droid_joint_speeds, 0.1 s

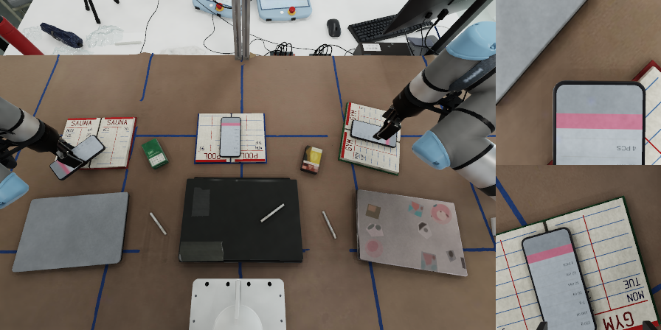R joints 59 -72 94 -84 126 -197, 566 -450 113, 1 0 -100, -85 53 0, 87. L joints -56 -96 -93 -113 -127 -181, 492 535 57, -1 0 -100, 70 71 0, 76. Camera 226 -17 691, 35 -1 -94, -1 -100 1

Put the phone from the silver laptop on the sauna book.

[0.00, 0.00, 0.00, 0.00, 0.00, 0.00, 0.00, -0.02, -0.30, 0.48, -0.19, -0.01, -1.53, 0.59]
